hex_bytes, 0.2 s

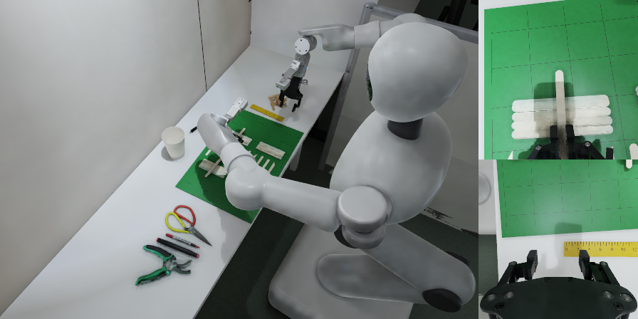R 200 1043 1069, -18 94 -29, -84 0 54, 49. L -17 1107 946, 27 82 51, 87 3 -50, 8. Camera 1131, 0 80 60, 100 0 0

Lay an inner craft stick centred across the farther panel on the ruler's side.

8008008008008008004B4805805802800800800F4F
